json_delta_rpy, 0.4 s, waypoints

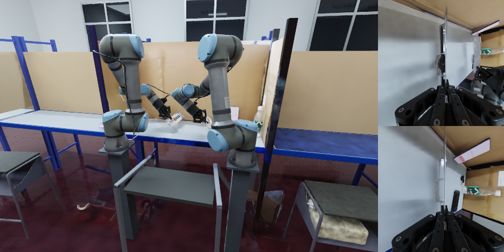R 328 -145 286, 14 -71 -69, 12 -68 73, 4. L 384 150 277, -10 -69 -72, -11 -71 70, 4. Camera -900 -278 731, 91 20 -36, 21 -98 0

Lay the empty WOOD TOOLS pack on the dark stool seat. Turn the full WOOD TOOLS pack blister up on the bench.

{"right": {"position": {"x": -84.9, "y": -52.5, "z": 91.6}, "rotation": {"roll": 9.9, "pitch": -2.6, "yaw": -27.9}, "grip": 0.00}, "left": {"position": {"x": -18.5, "y": 10.4, "z": 15.4}, "rotation": {"roll": 27.5, "pitch": -4.1, "yaw": -1.0}, "grip": 0.00}}
